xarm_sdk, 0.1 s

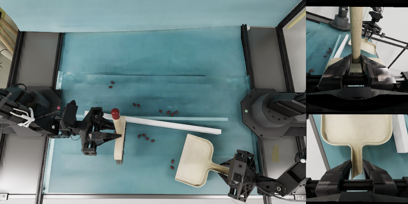R -219 -250 70, 15 49 -86, 95 -31 -2, 25. L -97 111 160, -3 -100 -3, -95 2 31, 18. Camera -162 14 795, 25 -2 -97, 1 -100 3
right.set_servo_cartesian([-219.0, -250.5, 70.3, -178.9, -30.6, 71.3])
right.set_gripper_position(330)
left.set_servo_cartesian([-97.4, 111.0, 159.7, 95.9, -72.0, -7.6])
left.set_gripper_position(239)

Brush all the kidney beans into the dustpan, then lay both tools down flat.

right.set_servo_cartesian([-229.4, -254.5, 47.8, -179.8, -31.1, 72.3])
right.set_gripper_position(0)
left.set_servo_cartesian([-113.3, 102.1, 151.1, 85.7, -80.0, 2.2])
left.set_gripper_position(0)
